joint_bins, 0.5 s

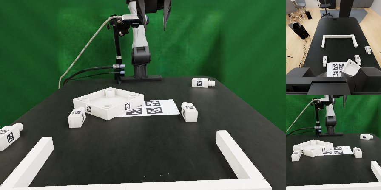R joints 10 74 75 -43 8 8, 339 41 243, 75 -1 -66, -3 -100 -2, 50. Camera 982 -15 251, -95 2 -31, 3 100 -3

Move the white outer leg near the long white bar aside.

180 144 142 101 159 171 173
